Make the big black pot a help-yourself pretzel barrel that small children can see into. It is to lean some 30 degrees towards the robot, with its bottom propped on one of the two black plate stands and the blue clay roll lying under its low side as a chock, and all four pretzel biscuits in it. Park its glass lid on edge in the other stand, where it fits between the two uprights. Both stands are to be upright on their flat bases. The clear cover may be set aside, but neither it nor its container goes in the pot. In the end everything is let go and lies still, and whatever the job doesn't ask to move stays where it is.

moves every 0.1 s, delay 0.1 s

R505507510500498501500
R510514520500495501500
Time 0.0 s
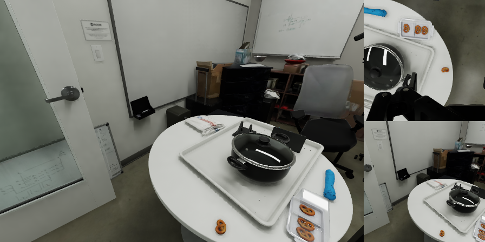C527 R582508302501600506445506417091e689414250

R515521531499493502500
R518525539500491503500
R519527543500490503500
R516521535501492502500
R515521534501492502495
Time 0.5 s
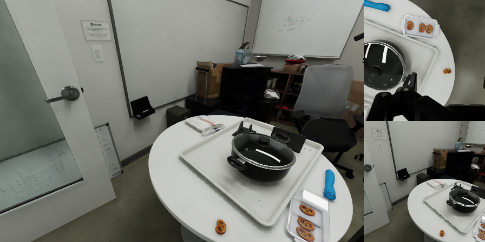C527 R587516312498600504451502413090e689414252

R515521536501491502495
R518523540501490502500
R516519534501492502500
R516521535501492502500
R516522536501491502500
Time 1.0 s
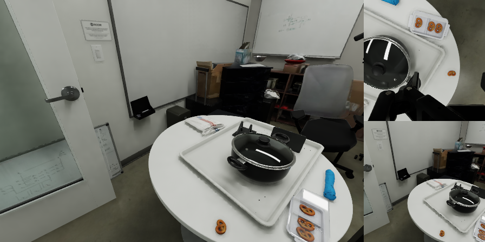C527 R593523323495600503459500409085e686413257

R518524540501491502500
R515520534501492502500
R516521536501492502500
R516522537501491502500
R518525540501491503500
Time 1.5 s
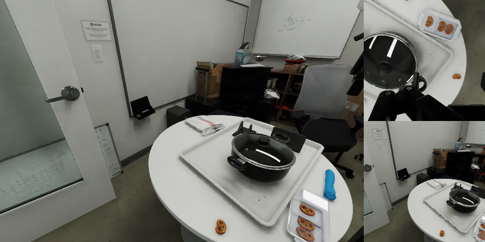C527 R599532336491600502469499405085e682412263

R514520533500493502500
R514521534500493502494
R513521536500492503494
R513522541500491503500
R511518536500493503500
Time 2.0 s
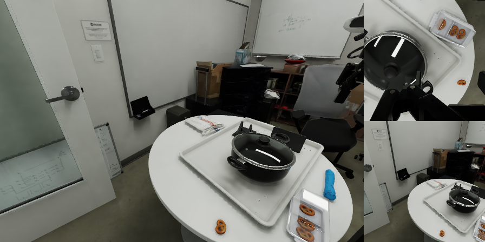C527 R605539346489599501477498403079e677412270

R511520538500492502500
R512521539500492503500
R514524543500491503500
R512520538500493502500
R513521540500492502500
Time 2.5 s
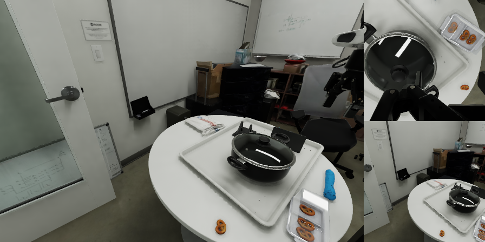C527 R611548358486599498487496401079e669413280

R512522541501492502500
R514524545501491503500
R512520538501493502500
R514522540500492502495
R514523541500492502495
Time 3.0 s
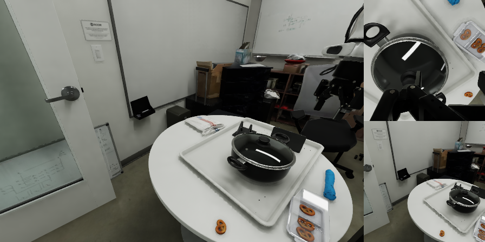C527 R616555368484599496495495400079e661416288

R515525544500491503500
R512520536499492503500
R512521536498492503500
R511522536498491503500
R511523540498491504500
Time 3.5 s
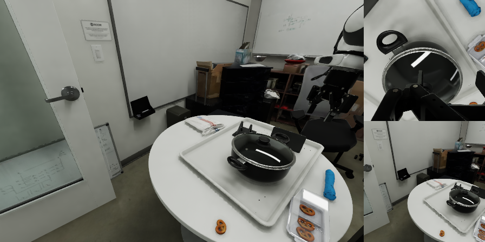C527 R623564382483598495505496400074e654422300

R508520533498492504500
R509521534497492504500
R509523536497491504500
R511524540498491505500
R508521535498492504500
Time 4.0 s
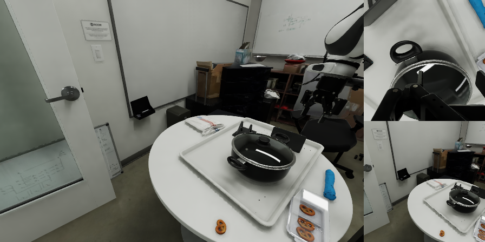C527 R628571392482598493514495401074e652429310

R509522535498492505494
R509523537498492505494
R510524540498491506495
R508520534498492505500
R508522536498492505500
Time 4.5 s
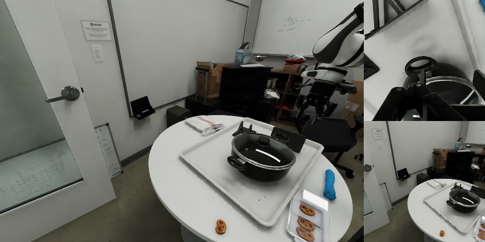C527 R634579404480598490523495403068e651439321

R508523538498492505500
R510525541498491506500
R509521535498492505500
R511523536498492505500
R512524537498491505500
